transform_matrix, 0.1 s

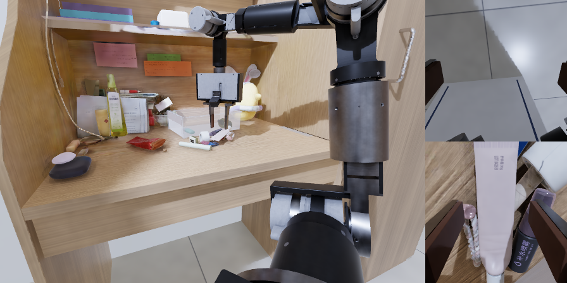R 397 -629 62, 0 0 -100, 99 11 0, 43. L 328 266 -100, 0 6 -100, -71 70 4, 74. Base. Head -62 17. Camera 92 -40 215, 47 -83 -31, -87 -49 -1
right matrix: -0.109 0.994 0.004 0.397 0.994 0.109 0.000 -0.629 0.000 0.004 -1.000 0.062; gripper: 0.043
left matrix: -0.704 -0.710 0.004 0.328 -0.709 0.703 0.055 0.266 -0.042 0.036 -0.998 -0.100; gripper: 0.074
base: 0.000 0.000 0.000
head: -1.080 0.299

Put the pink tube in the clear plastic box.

right matrix: -0.098 0.995 0.005 0.396 0.995 0.098 0.000 -0.629 0.000 0.005 -1.000 0.050; gripper: 0.041
left matrix: -0.704 -0.710 0.006 0.328 -0.709 0.703 0.055 0.266 -0.043 0.034 -0.998 -0.100
head: -1.078 0.299
